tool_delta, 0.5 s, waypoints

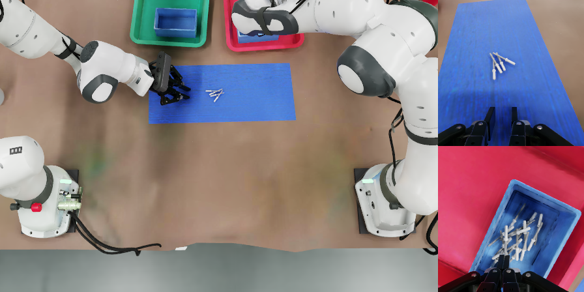R 90 1217 705, 1 100 3, 53 2 -85, 2. L -126 1240 472, 69 72 -7, -11 0 -99, 24. Camera 1257, -1 97 23, 100 1 0

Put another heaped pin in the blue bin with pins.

R499505496498498500498 L500500500500500500501
